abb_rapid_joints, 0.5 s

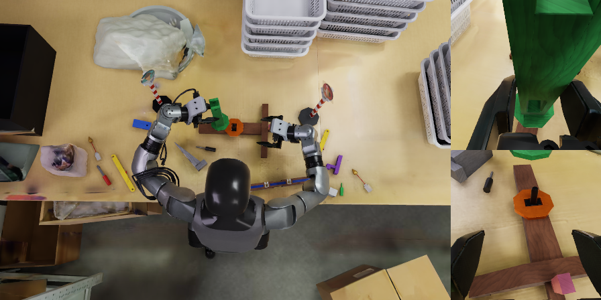R joints -47 -48 27 22 29 -1 72, 305 -89 105, 10 87 -48, 99 -10 2, 81. L joints -58 61 -20 -3 -46 42 -58, 324 81 206, 26 -86 -44, -96 -29 1, 36. Camera -48 9 1340, 21 2 -98, 10 -100 0
T_ROB_R: MoveAbsJ [-46.8,-48.3,27.2,21.5,29.2,-0.6,72.1], vmax, fine, tool0;
T_ROB_R: g_MoveTo 80.8;
T_ROB_L: MoveAbsJ [-57.8,61.5,-19.7,-2.8,-45.9,41.5,-58.3], vmax, fine, tool0;
T_ROB_L: g_MoveTo 35.9;

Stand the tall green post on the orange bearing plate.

T_ROB_R: MoveAbsJ [-47.0,-48.1,27.3,21.2,29.1,-0.6,72.2], vmax, fine, tool0;
T_ROB_R: g_MoveTo 81.8;
T_ROB_L: MoveAbsJ [-70.3,47.7,-32.1,14.3,-35.8,31.1,-70.8], vmax, fine, tool0;
T_ROB_L: g_MoveTo 0.0;
